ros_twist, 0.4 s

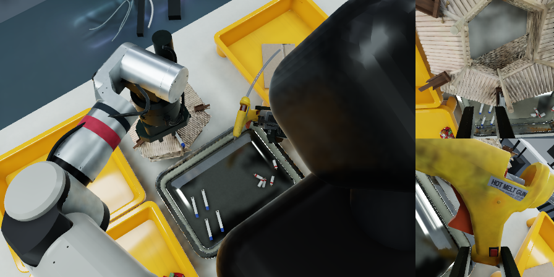R 303 -155 86, 74 40 -54, 66 -60 46, 29. L 373 81 153, -8 4 -100, -9 -100 -3, 20. Camera 89 156 891, 28 -19 -94, -57 -82 0

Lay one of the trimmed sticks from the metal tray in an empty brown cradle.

right_twist: {linear: {x: 0.000, y: 0.000, z: 0.000}, angular: {x: 0.00, y: 0.00, z: 0.00}}
right_gripper: {position: 0.000}
left_twist: {linear: {x: -0.091, y: 0.043, z: -0.013}, angular: {x: 0.08, y: -0.31, z: -0.33}}
left_gripper: {position: 0.020}
